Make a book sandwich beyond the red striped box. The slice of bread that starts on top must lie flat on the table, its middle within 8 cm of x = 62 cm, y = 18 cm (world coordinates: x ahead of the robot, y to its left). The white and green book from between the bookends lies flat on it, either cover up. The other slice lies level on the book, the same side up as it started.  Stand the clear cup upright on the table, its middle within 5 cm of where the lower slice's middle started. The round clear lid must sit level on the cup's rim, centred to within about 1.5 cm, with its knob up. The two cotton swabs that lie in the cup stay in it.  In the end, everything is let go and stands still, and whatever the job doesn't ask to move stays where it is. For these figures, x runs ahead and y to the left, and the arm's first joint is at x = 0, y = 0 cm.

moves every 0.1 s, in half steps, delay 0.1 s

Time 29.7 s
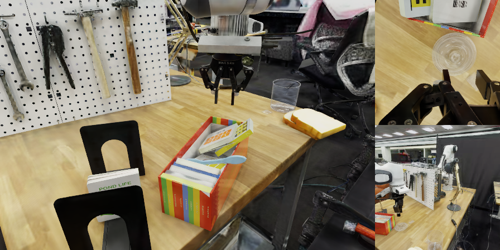C529 R522569404499600498403499523040e557431318

R496506518503498495500
R496506518503498495500
R499508515
R499508511
R502506506
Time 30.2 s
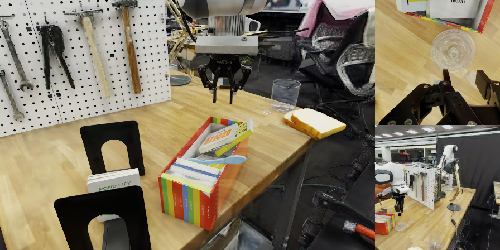C529 R522570405501600499403501522040e556432318

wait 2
R499498496
R499496496
R499498496
R499498496
R501498496
R501498496
R499498496
R499498496
R499496496
R499496498
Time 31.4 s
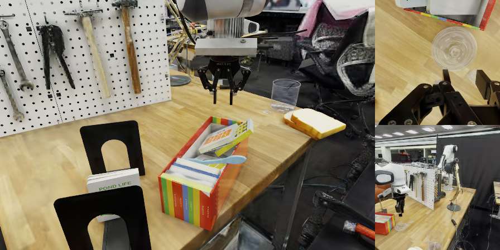C529 R522571406502600499403502522040e555434319

R497516492
R497536486
R496560480
R494576483
R499582496
R502582506508498499500
R503574516508498499500
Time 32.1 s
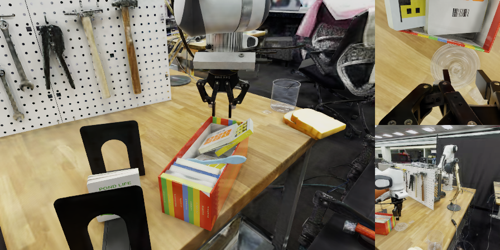C529 R521579400501600495403502523040e553436321

R503566520508498499500
R503552522508498499500
R503542522509498501500
R503536520509496501500
R502532518509496501500
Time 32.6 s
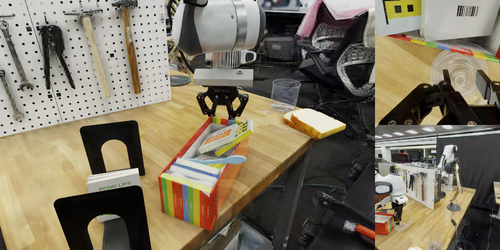C529 R521587400502600495403503523040e550442323

R504532518507498502500
R504532518507498502500
R506528517507498502500
R506524517508498499500
R506520517508498499500
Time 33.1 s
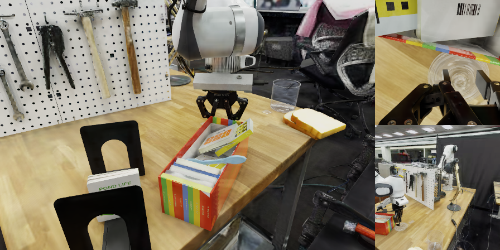C529 R521590400501600495403502523040e549443324

R505518515508498499500
R505516515508498499500
R507516515508498499500
R506516513506498500500
R505512509
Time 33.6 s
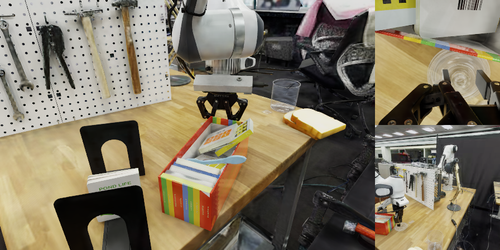C529 R521591402501600497403502523040e548444324

R501506504
hold
R497496499
R497494497
R499496496
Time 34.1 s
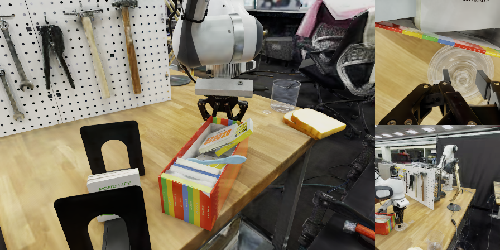C529 R521593403501600499403502522040e547446324

R501496497
R501496497
R502496499
R502496499
R502496499
R502496499
R501496497500500500460
R501496497500500500460
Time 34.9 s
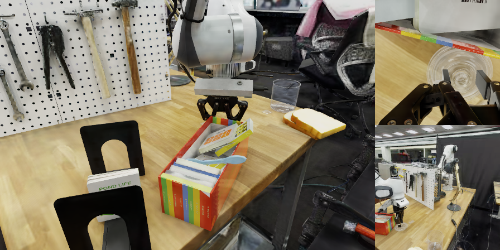C529 R521593403501600499403502522038e547446324

R501496497500500500463
R501498497500500500472
R503498497500500500475
R503498497500500500475
R503498497500500500475
R503498497
R501498497
hold
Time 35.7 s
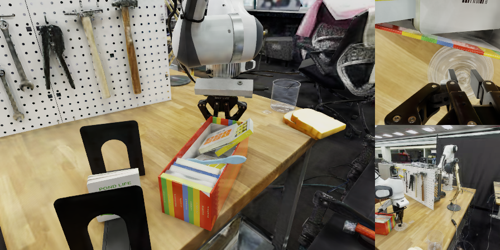C529 R521593403502600499403502522024e547446324

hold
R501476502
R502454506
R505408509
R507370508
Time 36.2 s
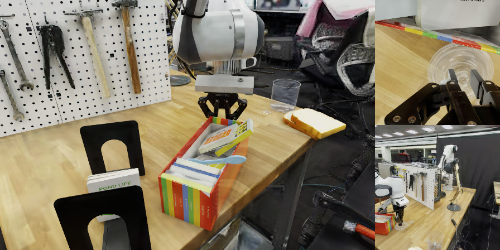C529 R521589404501600501402501522024e548444322

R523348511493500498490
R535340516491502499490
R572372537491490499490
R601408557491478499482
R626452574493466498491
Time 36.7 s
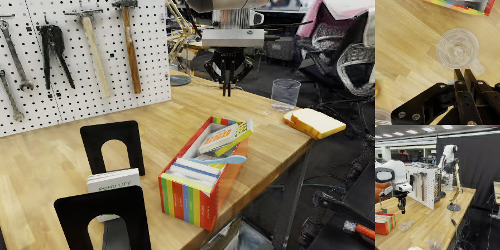C529 R527564411501600502402500519004e558431319

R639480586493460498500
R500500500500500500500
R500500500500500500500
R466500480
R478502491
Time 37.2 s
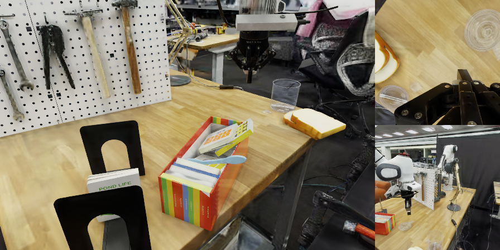C529 R541561419499600500400499508000e565426326

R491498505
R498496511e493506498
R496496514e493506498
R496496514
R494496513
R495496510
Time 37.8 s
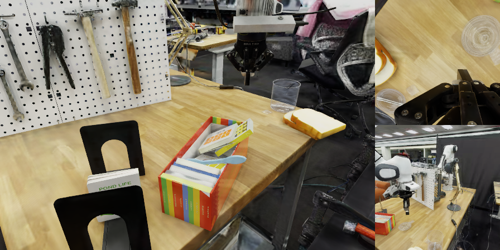C529 R540561417500600500400500508000e564426325

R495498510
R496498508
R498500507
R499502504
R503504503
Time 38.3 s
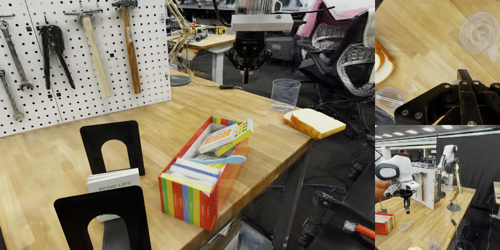C529 R539560418499600501400499509000e564426324

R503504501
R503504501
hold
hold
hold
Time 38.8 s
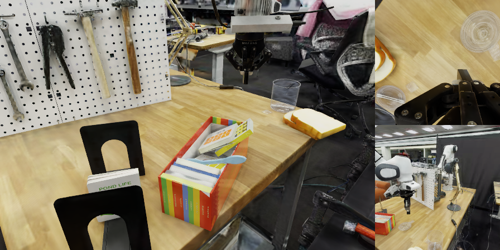C529 R539561419500600502400500508000e563426324

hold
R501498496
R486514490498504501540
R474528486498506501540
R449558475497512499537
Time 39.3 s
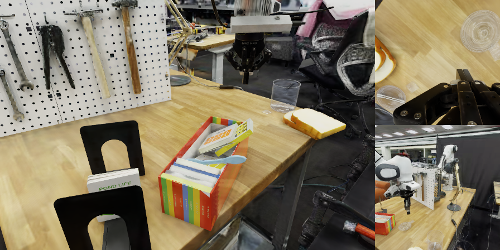C529 R539561419501600501400500509007e562427324

R428584467499516498528
R420598468499518496519
R422604476501518496510
R439596489503516497500
R453586499504514499500
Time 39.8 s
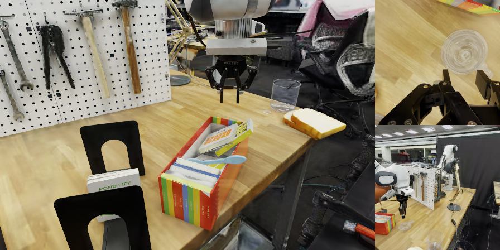C529 R526573410502600499402502518040e554435322

R472576510503510501500
R484568514503506501500
R491558518
R495548516
R494538515
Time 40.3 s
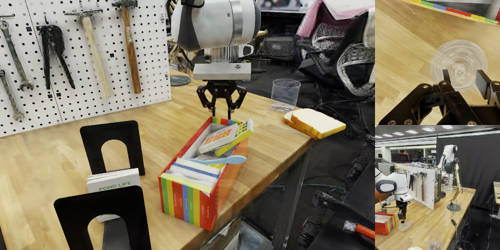C529 R522586409505600499403505522040e547445323

R494530513502502506500
R493524511502500506500
R495522510502500506500
R494522508502498506500
R496524508502498506500
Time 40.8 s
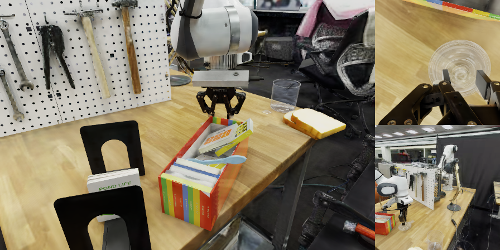C529 R522590410505600499403505524040e546448324

R496520508502498506500
R499516509504498505500
R499510509504498505500
R497508509502498506500
R498508507502498506500
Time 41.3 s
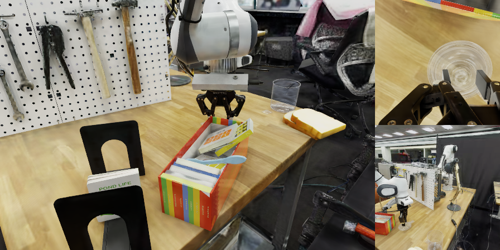C529 R521592410505600499403505524040e545450325

R498508507502498506500
R499506504
R499504503
hold
R497496499
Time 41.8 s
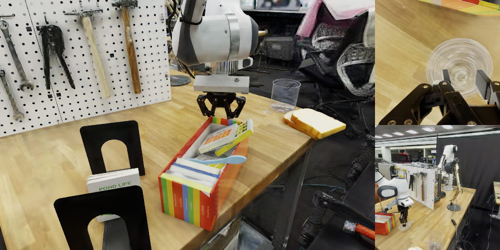C529 R521593411503600500403502524040e545450327

R497496497
R499496496
R499496496
R499496496
R499496498
R499496498
R501496497
R501496497
R501498497
R503498497
R503500497
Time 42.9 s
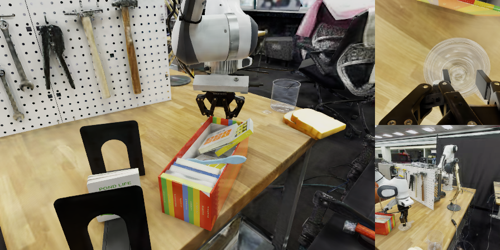C529 R521593411502600500403502523040e546450327

R503500497
R505500496499500498460
R505500496499500498460
R503500497499500498463
R503500497499500498472
R503500497499500498475
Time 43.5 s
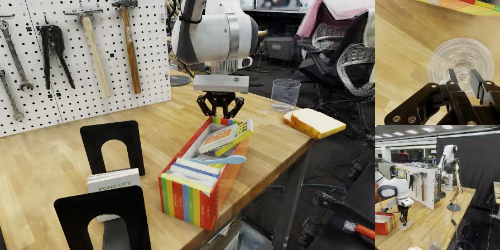C529 R521593411502600500403502523025e546449327

R503500497499500498475
R503500497499500498475
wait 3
R503478501
R503456503
R505408509
R504370511
R515344518
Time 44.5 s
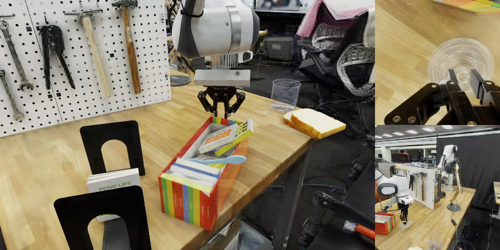C529 R522587412504600501403503522025e547446325

R526334521
R561364538495490504490
R590396554495478504490
R617440571495464504490
R631470583495458504490
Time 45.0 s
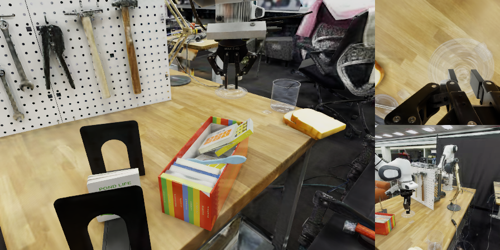C529 R531563420504600501401504516025e557433324

R636486591497454503490
R634492598499452504490
R629492600499450504490
R623492602499448504490
R610490600502452506490
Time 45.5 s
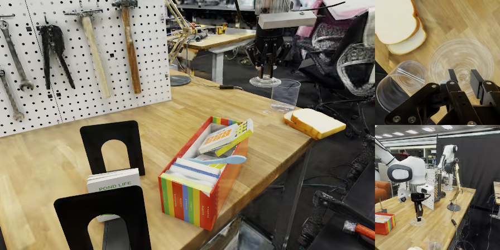C529 R560562434504600498401504489025e565429337

R597488600502456506490
R574490589503462503490
R558492580503468503490
R536502562503476501490
R519512551501484502490
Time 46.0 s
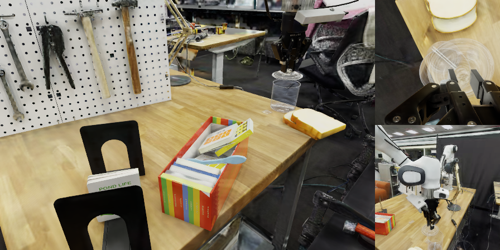C529 R580561446502600499406501467025e571430348

R507520540500490500490
R499526536502494499490
R497526535
R497524535
R498522537
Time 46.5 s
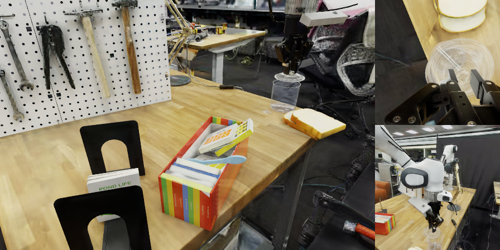C529 R582564447501600497407500463025e573431351

R498520539
R499518540506498500490
R497518541506498500490
R497518541506498500490
R497520541506498500490
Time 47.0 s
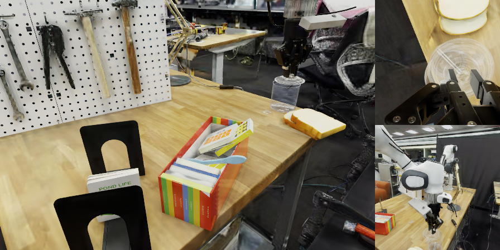C529 R582566447502600496407501463025e572432352

R497518541506498500490
R498514543507498502490
R498512543507500502490
R497510541507500502490
R497508541507500502490
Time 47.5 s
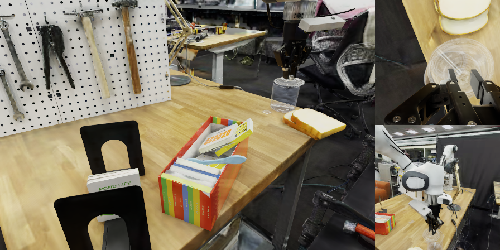C529 R582567447502600496407500462025e572433353

R496508539506498500490
R499508534506498500490
R500508525
R501506515
R500504506
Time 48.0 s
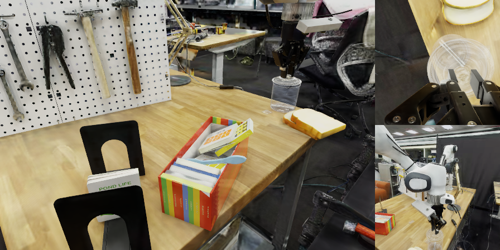C529 R582568452501600499408501462025e571435355

hold
R499496496
R499496496
R499496496
R499496496
R499496496
R499496496
R499496496
R499496496
R498496494500500500525
R498496494500500500525
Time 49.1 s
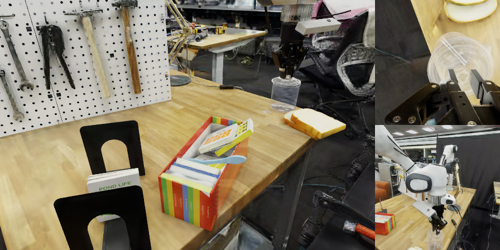C529 R582569452502600499408502462025e570436355

R499496496500500500525
R500496494500500500517
R500498494500500500509
R502500493
R502500493
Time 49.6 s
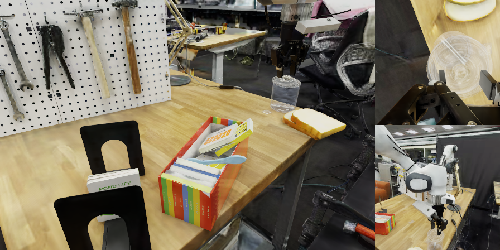C529 R581568453501600499408501462050e570436355

R503500495
hold
hold
R502478499
R504458499
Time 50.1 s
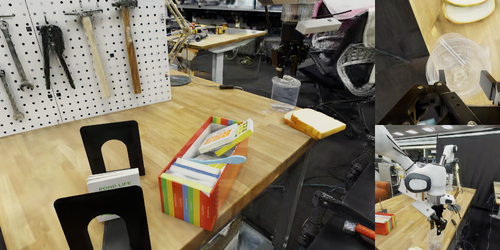C529 R581568452501600499408501462050e571435355

R520444477496500508500
R535438452491500518500
R561450412480500536500
R581462382473498551500
R592474366469498565500
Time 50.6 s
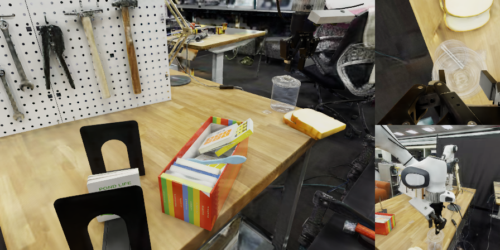C529 R587562446495600496408494462050e577429352

R593478363470500573500
R586494368473500577500
R577510377475502576500
R566538395477502571500
R559560413477502565500
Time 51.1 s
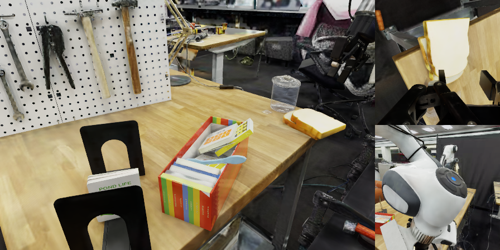C529 R606562419454586477421449467050e598422357

R549578439478500554500
R543590458479498545500
R532582483484498533500
R523570499486498526500
R514546510491498516500
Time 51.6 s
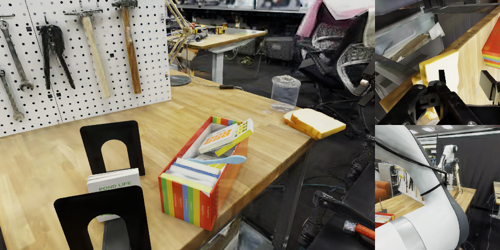C529 R614572403431565470440424474050e607433371

R508528518493498511500
R506514523496500508500
R504506524496502508500
R507504521497502505500
R508506516496504506500
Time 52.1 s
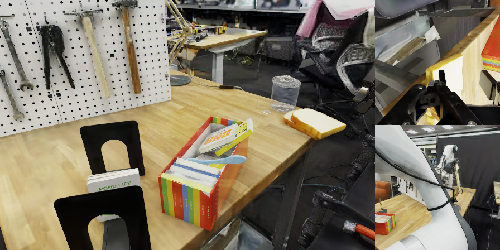C529 R615575403429562467444421474050e608439377

R509510514497504503500
R507510508
R504508505
hold
R496498501
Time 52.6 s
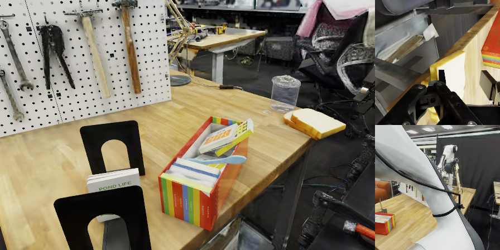C529 R616577405427560467445420476050e609442379

R496496501
R497494499
R497494499
R497494499
R497494499
R497494499
R497494499
R497494499
R500504500495500510500
R504514499491500522500
R509532503483500537500
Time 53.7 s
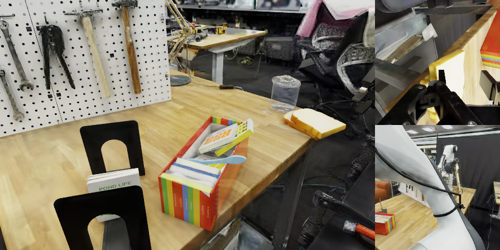C529 R615576405426558467447419477050e611444380

R523554507477500550500
R532574506475498557500
R535586503472496560500
R527586499475494557500
R518580498477492552500
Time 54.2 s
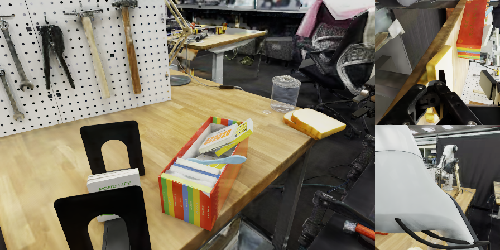C529 R616580407411530464472404490050e625462388

R501568496485490537500
R488556496489490525500
R475540494494490513500
R464524493496492508500
R461514490497494505500
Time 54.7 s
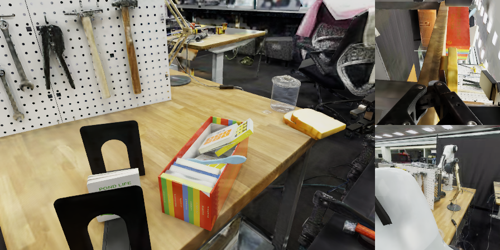C529 R615589407408510461491400496050e634482391

R458512487
R461510484
R464510480
R470508479
R473504477
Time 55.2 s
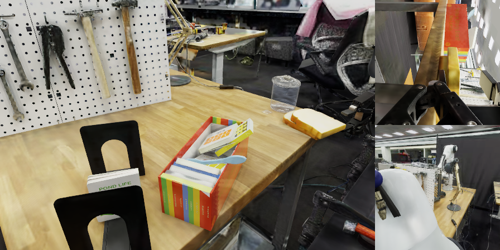C529 R609589406410508458493400496050e631483391

R474502479
R474500479
R479502482
R484506484
R489508487
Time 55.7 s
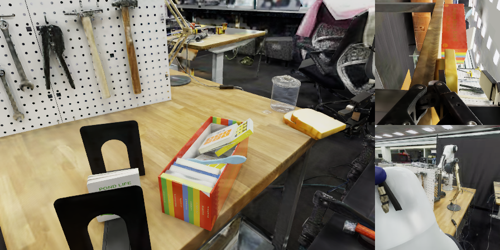C529 R605587405410507458494400498050e629482392

R492510488
R492512488
R492512488
R492510488
R495506491
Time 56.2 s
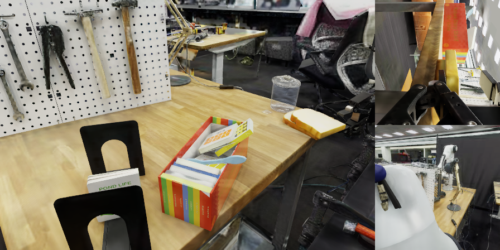C529 R605588404409507459493400498050e629481392

R496504495
hold
hold
hold
hold
